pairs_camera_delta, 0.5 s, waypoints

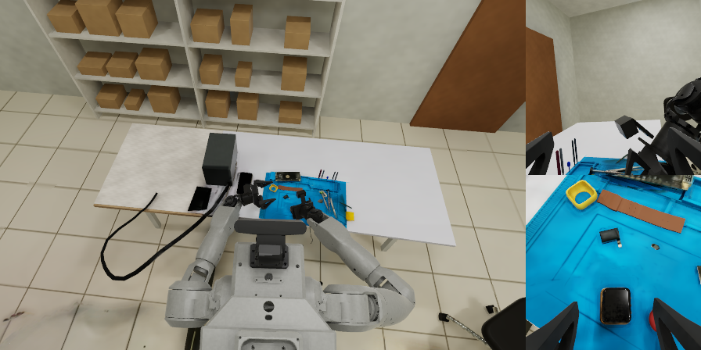R 175 162 1546, -30 -15 94, 93 -26 25, 61. L 43 75 1422, 91 -30 -28, 14 87 -48, 89. Camera 1442, 1 -56 -83

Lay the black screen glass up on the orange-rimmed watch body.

R: position x=+8 y=+15 z=-20 rotation rx=-0.9 ry=+0.5 rz=-0.3 grip=+3 | L: position x=+0 y=+0 z=+0 rotation rx=+0.2 ry=+0.1 rz=+0.5 grip=+1
